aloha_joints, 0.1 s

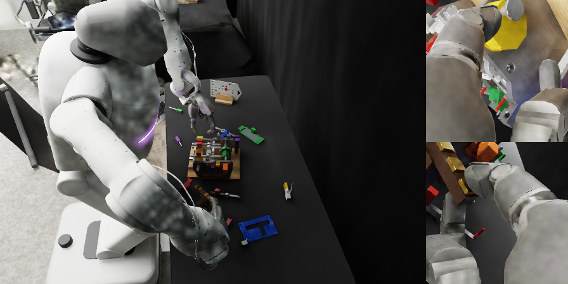R joints 122 -55 -85 89 20 34 0, 329 -240 138, -9 100 1, -4 -1 100, 10, tips -41 -86 193, -40 -102 193, -24 -78 97, -5 -82 91, 16 -87 80. L joints 101 -48 -57 108 -66 -31 -5, 325 143 98, -18 -45 -88, 98 -6 -17, 47, tips -50 67 199, -48 123 199, -25 77 99, -5 79 94, 14 83 85. Camera 259 -829 1058, 8 68 -73, 99 -12 0
[1.769, -0.839, -0.999, 1.876, -1.148, -0.546, -0.080, 0.50, -0.050, 0.067, 0.199, -0.048, 0.123, 0.199, -0.025, 0.077, 0.099, -0.005, 0.079, 0.094, 0.014, 0.083, 0.085, 2.131, -0.958, -1.483, 1.550, 0.345, 0.591, -0.006, 0.11, -0.041, -0.086, 0.193, -0.040, -0.102, 0.193, -0.024, -0.078, 0.097, -0.005, -0.082, 0.091, 0.016, -0.087, 0.080]

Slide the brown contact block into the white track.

[1.774, -0.853, -0.990, 1.880, -1.120, -0.525, -0.066, 0.53, -0.050, 0.067, 0.199, -0.048, 0.122, 0.199, -0.025, 0.077, 0.099, -0.005, 0.079, 0.094, 0.014, 0.083, 0.085, 2.158, -0.958, -1.486, 1.570, 0.360, 0.574, -0.016, 0.00, -0.041, -0.086, 0.193, -0.040, -0.102, 0.193, -0.024, -0.078, 0.097, -0.005, -0.082, 0.091, 0.016, -0.087, 0.080]
